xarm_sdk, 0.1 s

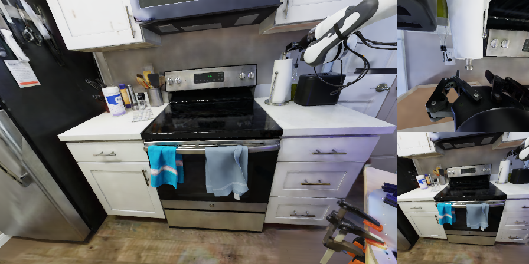R 577 -546 345, 68 -67 -29, 70 71 1, 74. Camera 302 570 343, 64 -62 -45, -72 -69 -8
arm.set_servo_cartesian([577.0, -546.0, 345.3, 178.7, 73.0, 134.3])
arm.set_gripper_position(720)

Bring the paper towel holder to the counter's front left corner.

arm.set_servo_cartesian([606.5, -574.9, 337.8, 179.2, 73.4, 134.7])
arm.set_gripper_position(714)
